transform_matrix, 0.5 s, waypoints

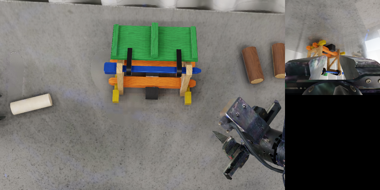R 358 -154 124, 45 57 -69, -78 62 1, 31. L 424 343 31, 27 -87 -41, 96 28 4, 50. Camera 163 2 834, 35 1 -94, 2 -100 0
right matrix: -0.431 -0.782 0.450 0.358 -0.533 0.623 0.573 -0.154 -0.728 0.007 -0.685 0.124; gripper: 0.031
left matrix: -0.079 0.959 0.273 0.424 0.402 0.281 -0.872 0.343 -0.912 0.041 -0.407 0.031; gripper: 0.050

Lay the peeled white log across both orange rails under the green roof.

right matrix: -0.430 -0.783 0.450 0.359 -0.532 0.622 0.574 -0.154 -0.729 0.007 -0.685 0.124; gripper: 0.032
left matrix: -0.100 0.960 0.262 0.420 0.380 0.280 -0.881 0.339 -0.919 0.012 -0.393 0.032; gripper: 0.049
